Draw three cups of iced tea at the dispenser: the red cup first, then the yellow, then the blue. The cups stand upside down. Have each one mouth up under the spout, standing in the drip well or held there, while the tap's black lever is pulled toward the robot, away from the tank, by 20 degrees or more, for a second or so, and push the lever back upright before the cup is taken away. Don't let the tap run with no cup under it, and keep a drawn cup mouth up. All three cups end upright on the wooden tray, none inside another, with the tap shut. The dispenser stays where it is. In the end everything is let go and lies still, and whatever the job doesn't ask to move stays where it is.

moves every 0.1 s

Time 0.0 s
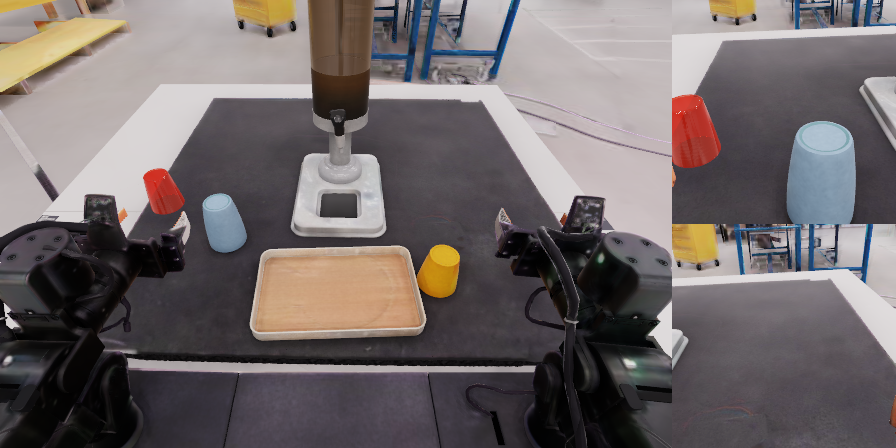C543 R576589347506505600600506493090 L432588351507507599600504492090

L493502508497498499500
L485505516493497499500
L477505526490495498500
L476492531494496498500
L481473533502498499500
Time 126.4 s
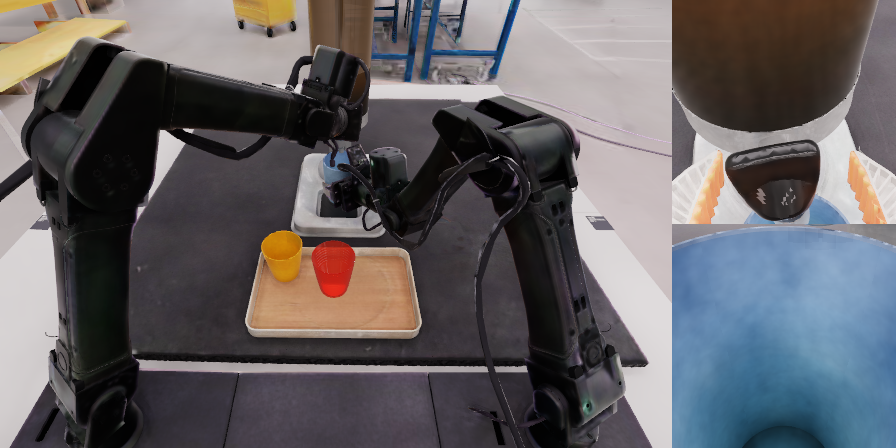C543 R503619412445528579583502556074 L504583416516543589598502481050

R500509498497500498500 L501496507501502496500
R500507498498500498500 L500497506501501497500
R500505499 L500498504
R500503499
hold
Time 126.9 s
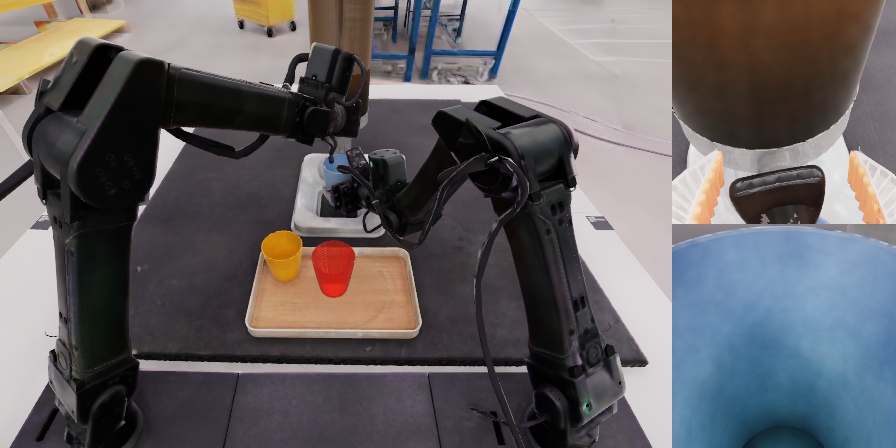C543 R503621412446530578583503556074 L504582418519541589598500479050

hold
hold
hold
L500500500500500500495
L500500499500500500495
L500500499500500500495
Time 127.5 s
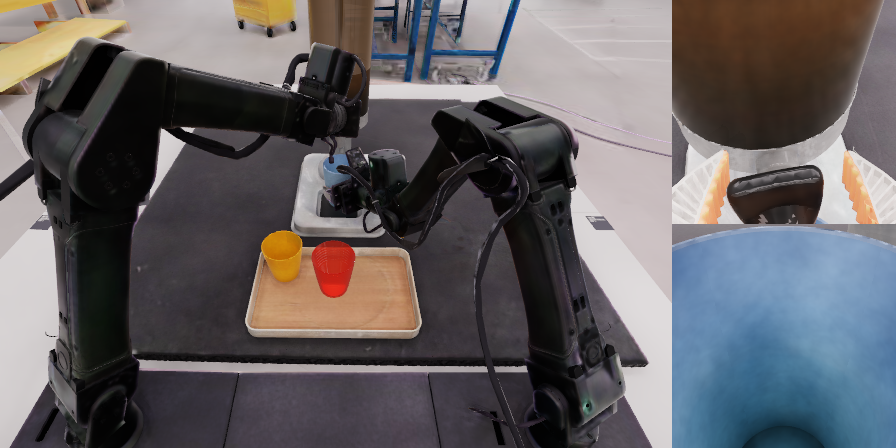C543 R503621412446530578583502556074 L504582418519541589598500479045

L500501499500500500495
L500501500500500500495
L500500500500500500495
L500501499500500500495
L499501499500500500495
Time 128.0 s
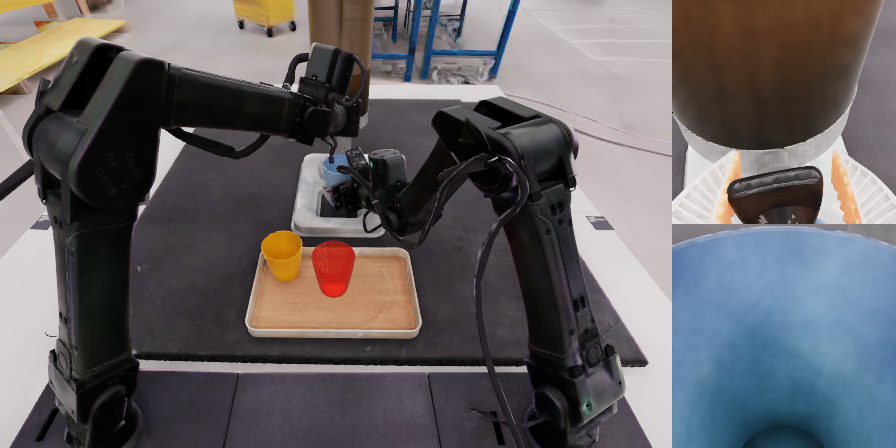C543 R503621412446531578583502556074 L504582418519541589598500479037

L499501499500500500495
L500501499500500500495
L501501499500500500495
L501501499500500500495
L500501499500500500495
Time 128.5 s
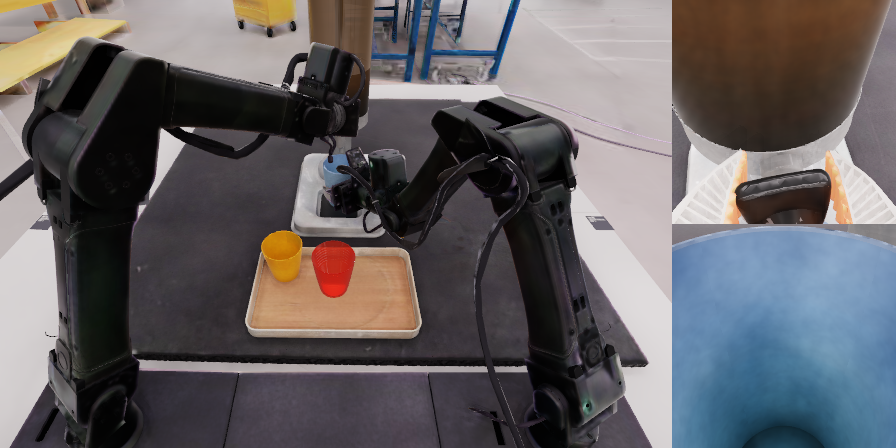C543 R503621412446531578583502556074 L503582418519541589598500479032

L500501499500500500495
L500501499500500500508
hold
hold
hold
L499502497500500501500
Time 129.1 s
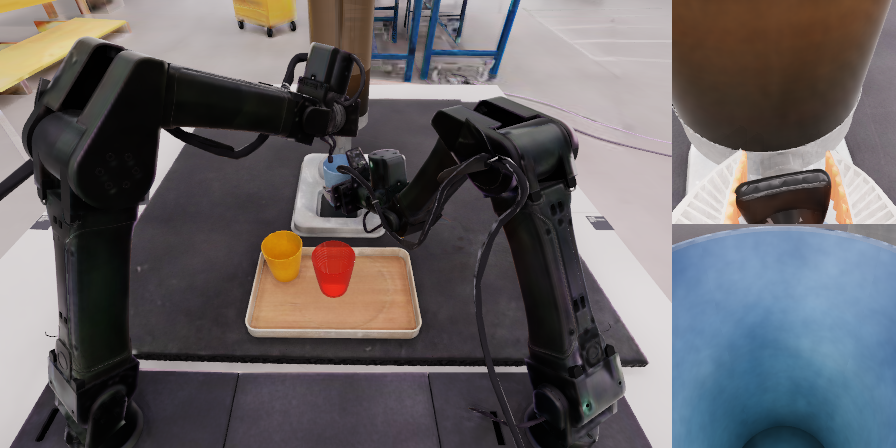C543 R503621412446531578583502556074 L503582418519541589598500479032

L499502495500500502500
L499503491500499504500
L499504488500499506500
L498504487499499506500
L498505485499500508500
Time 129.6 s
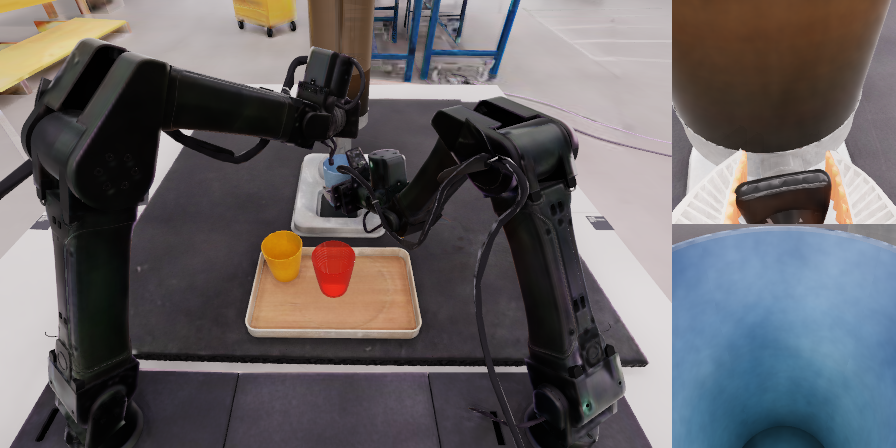C543 R503621412446531578583502556074 L503582418518538591598500480032

L498507483498500509500
L498508480497500510500
L498509480497500511500
L498509481496501510500
L498508484495501510500
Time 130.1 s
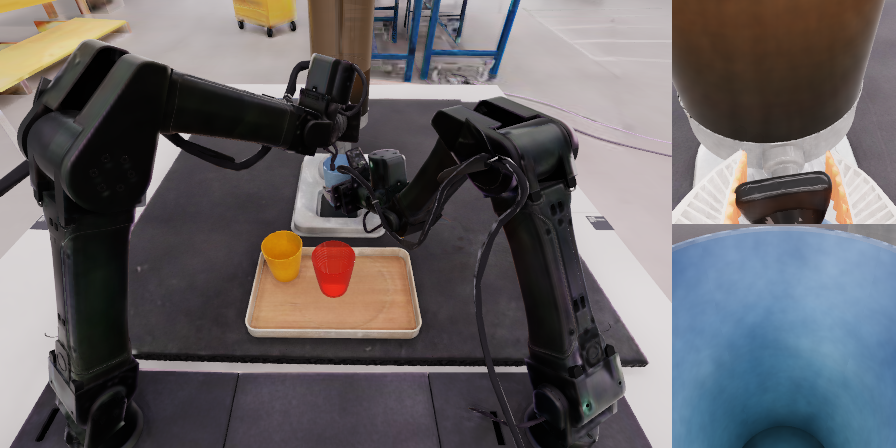C543 R503621412446531578583502556074 L503582416516536592598502482032

L499508485495502509500
L499508485495502509500
L499508485495502509500
L499507487495502508500
L499506490495502507500
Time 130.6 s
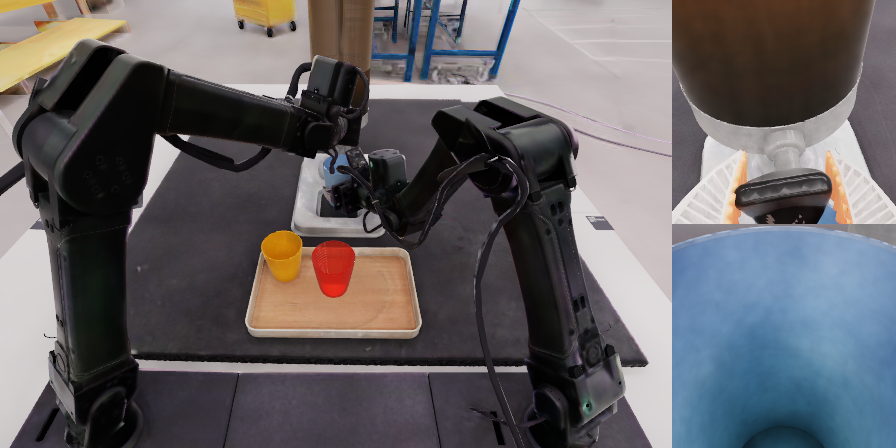C543 R503621412446531578583502556074 L503583414515538591598506482032

L499505493496501505500
L499503495497501503500
L499502498
hold
hold
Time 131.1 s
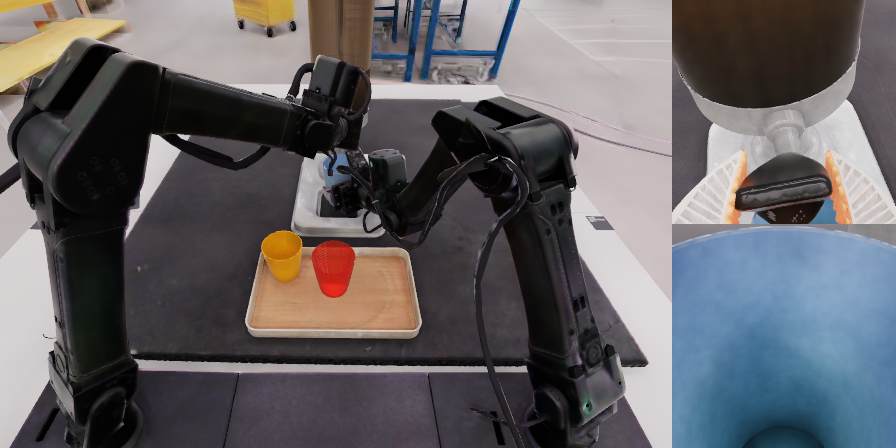C543 R503621412446530578583502556074 L503584412514541590598510480032

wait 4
L500499502
L500499503
L500497506500500497500
L500495509500500495500
L500494513499499493500
L501493515499500492500
L502492517500500491500
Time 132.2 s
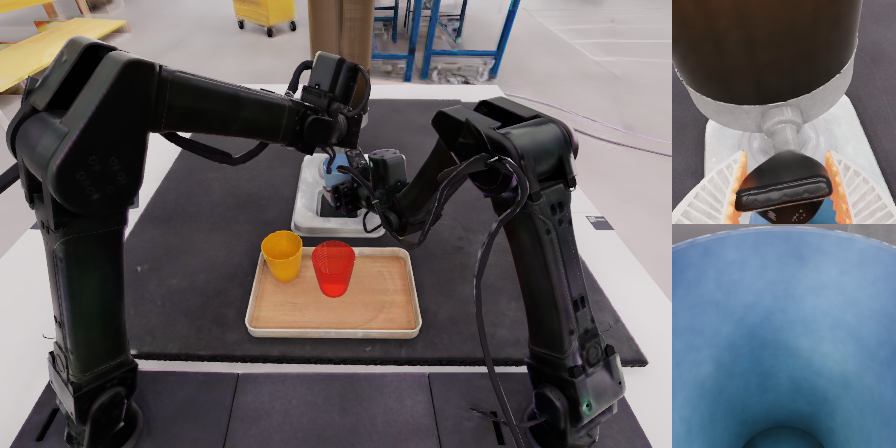C543 R503621412446530578583502556074 L503584412516544589597509478031

L502492519501499490500
L503492522502498489500
L503492524503497488500
L503492525504497488500
L502492524504497489500
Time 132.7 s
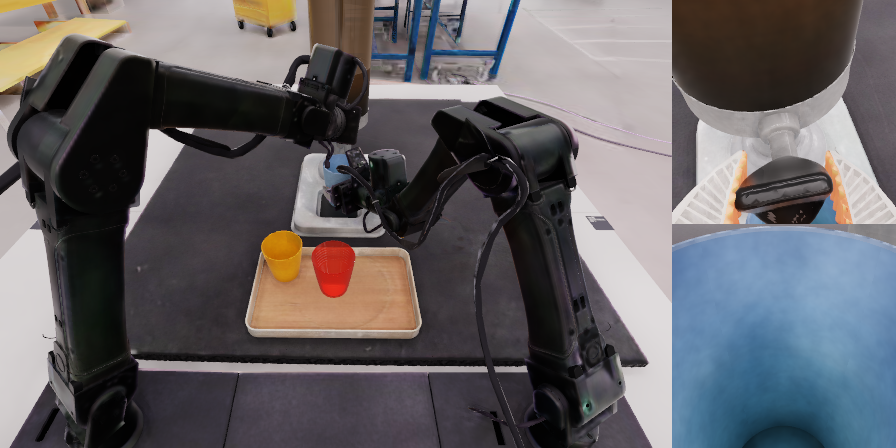C543 R503621412446530578583502556074 L503584413518546587597506477031

L502493523505497490500
L502494521505496491500
L502494521505496491500
L502494521505496491500
L502494521505496491500
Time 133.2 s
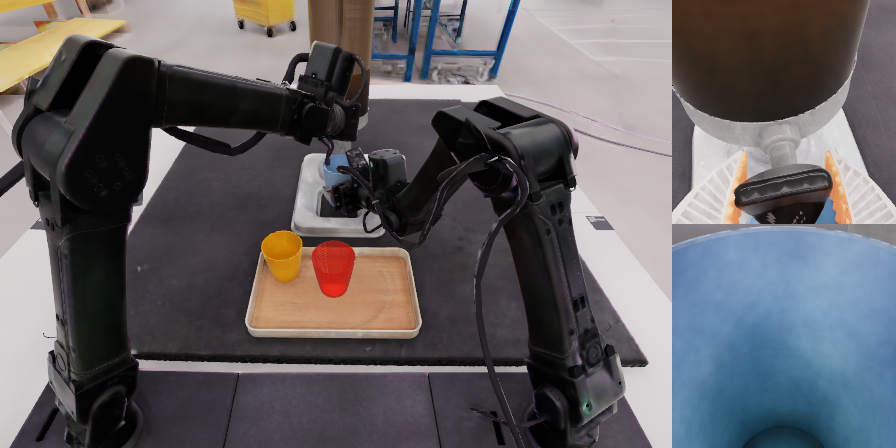C543 R503621412446530578583502556074 L503583415519546587597503477031

L502495517505497493500
L502497511504498495500
L502497508504498496500
L502498507503499497500
L502498504502499498500
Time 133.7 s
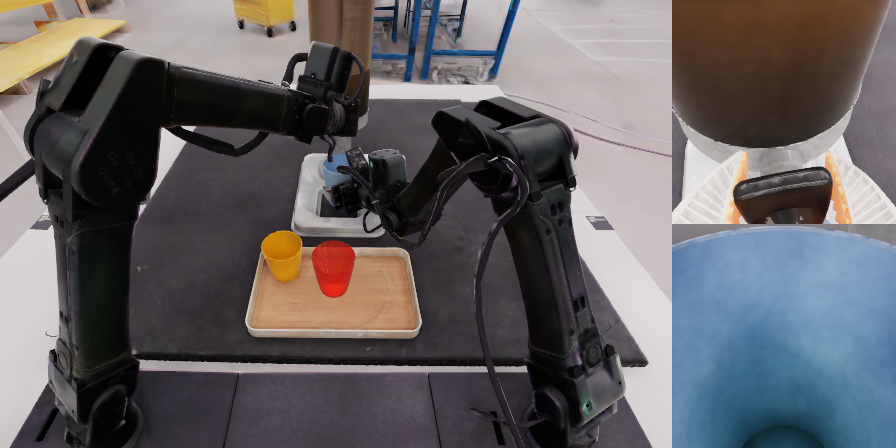C543 R503621412446530578583502556074 L503583418520543588598498479031

L502498503
L502498503
L502498503502500499535
L502498502502500499535
L501497501502500500518
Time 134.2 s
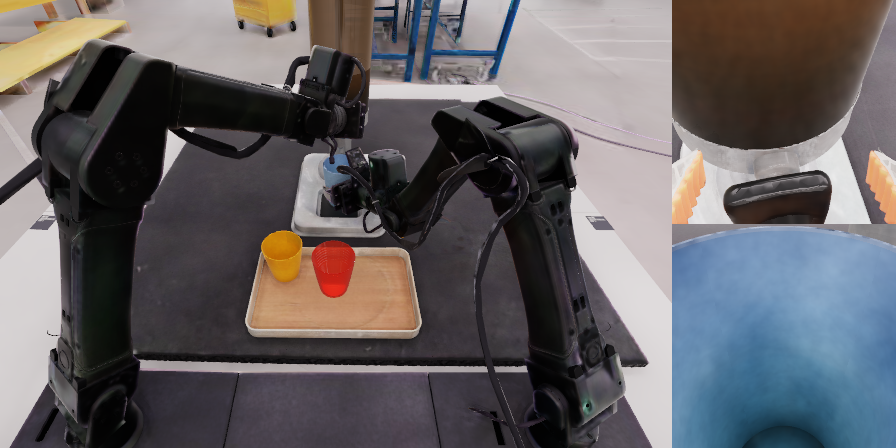C543 R503621412446530578583502556074 L504584419520542588598497479065

L499494499
L499494499
L499495498
R500500495 L498494495
R500500490 L497492492
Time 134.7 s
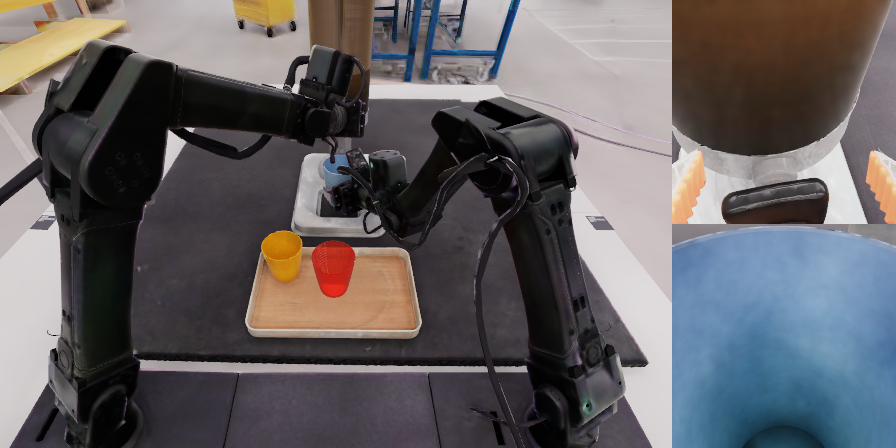C543 R503622411446531578583502556074 L504583419520541589598497479065

R499499483 L494485479
R499495480 L490477467
R498495480 L489474466
R497490478 L486472463
R497483478 L482480461501501501500
